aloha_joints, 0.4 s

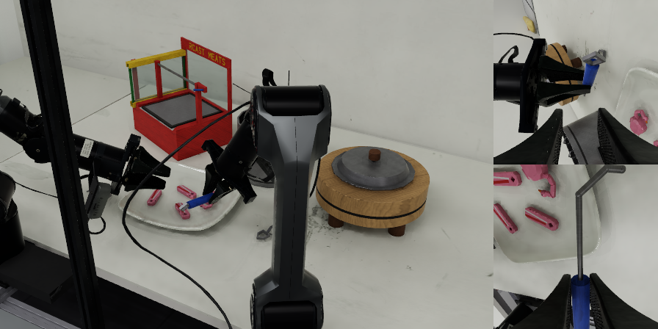R joints 32 96 -61 35 50 29, 238 -27 108, -7 50 -86, -29 -84 -46, 14. L joints -53 63 -15 10 -22 97, 178 49 155, 52 -76 -39, -1 45 -89, 28. Camera -546 -541 711, 76 42 -50, 49 -87 0
[-0.924, 1.105, -0.254, 0.179, -0.384, 1.689, 0.28, 0.563, 1.681, -1.066, 0.607, 0.874, 0.504, 0.14]

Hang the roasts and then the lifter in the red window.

[-0.961, 1.165, -0.265, 0.113, -0.418, 1.778, 0.29, 0.585, 1.667, -1.094, 0.627, 0.873, 0.491, 0.00]
